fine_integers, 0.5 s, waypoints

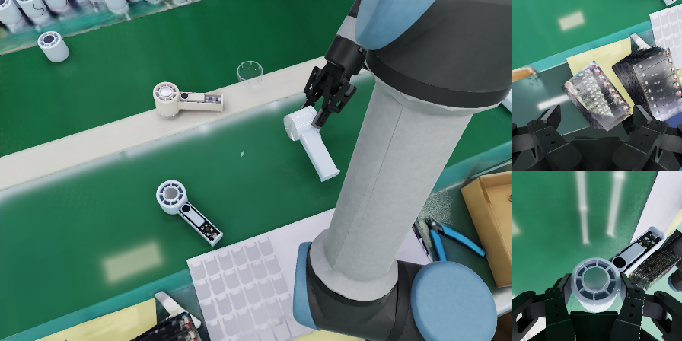R 375 -391 88, -15 79 -60, -77 29 57, 53. L 323 233 312, -2 -1 -100, -67 -74 2, 85. Camera 143 -9 767, 30 -29 -91, -69 -72 0
37459,-39120,8841,-12071,22990,12421,5256,32270,23306,31170,29187,-11209,-182,8493

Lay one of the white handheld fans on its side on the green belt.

36736,-40837,3813,-12017,22776,12544,1242,32266,23308,31162,29187,-11210,-185,8492
